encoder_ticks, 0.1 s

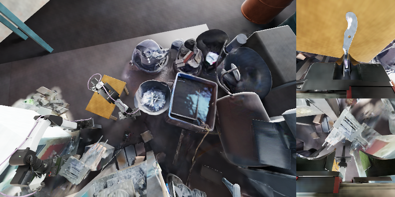R joints -10 85 111 -87 -4 -9, 276 -273 589, 48 -1 -88, -1 -100 0, 87. L joints -146 108 60 -31 -5 -38, -274 50 259, -10 -18 -98, -95 29 4, 11. Camera 221 358 1477, -26 7 -96, 24 97 1
1932,3021,3313,1053,1997,1948,87,392,3279,2732,1691,1986,1613,11

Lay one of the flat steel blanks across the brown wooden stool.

1932,3021,3313,1053,1997,1948,87,377,3307,2739,1750,2004,1662,0
